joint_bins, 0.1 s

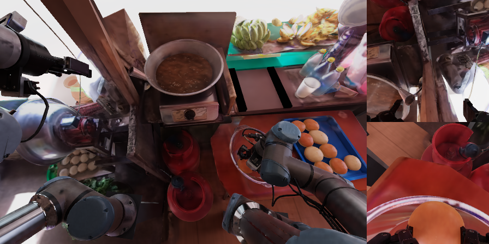R joints 70 -98 152 -135 -86 21, 262 -238 77, -13 12 -98, 65 76 0, 59. L joints 73 -127 111 -103 -81 -15, 374 371 513, 49 1 -87, -1 100 1, 88. Camera 73 2 843, 45 9 -89, 11 -99 -5

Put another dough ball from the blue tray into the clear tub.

128 133 129 121 128 128 173 128 128 128 128 128 128 255
